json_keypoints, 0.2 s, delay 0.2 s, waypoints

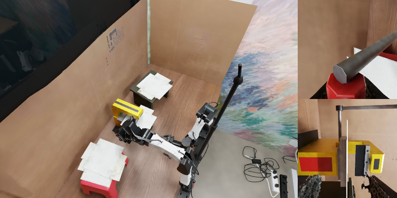R 275 74 181, 99 11 0, 0 0 100, 54. L 501 221 335, 80 -2 -60, -60 0 -80, 29. Camera 106 617 1367, 26 -55 -79, -90 -43 0
{"right": {"points": [156.1, 61.0, 181.3, 275.4, 73.6, 143.8, 275.5, 73.9, 218.2]}, "left": {"points": [405.2, 223.7, 407.5, 485.9, 221.3, 315.4, 515.7, 221.4, 354.6]}}

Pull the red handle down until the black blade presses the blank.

{"right": {"points": [156.6, 61.0, 180.3, 275.8, 74.9, 143.3, 275.8, 74.7, 217.6]}, "left": {"points": [349.9, 229.8, 381.0, 427.5, 227.2, 286.4, 458.0, 226.9, 323.7]}}
